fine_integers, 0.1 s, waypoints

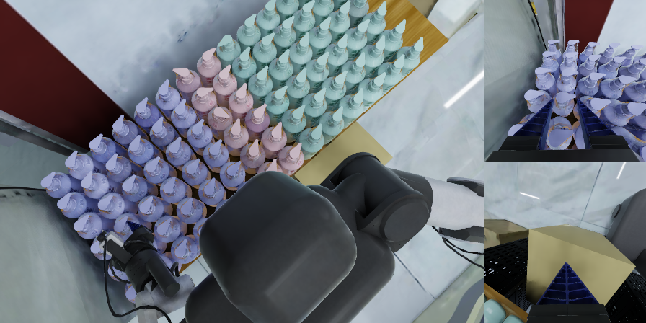R -102 -447 -25, -2 -33 -95, -25 92 -31, 0. L 330 240 260, 80 7 -59, 9 -100 0, 50. Camera 119 -17 1230, 12 -12 -99, -69 -72 0
-10154,-44721,-2500,3808,-30146,5009,0,33050,24006,25980,-27649,-1244,-14014,4958

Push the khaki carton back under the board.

-11075,-44596,-5148,3541,-30086,5039,0,33061,24020,25974,-27648,-1243,-14015,5044
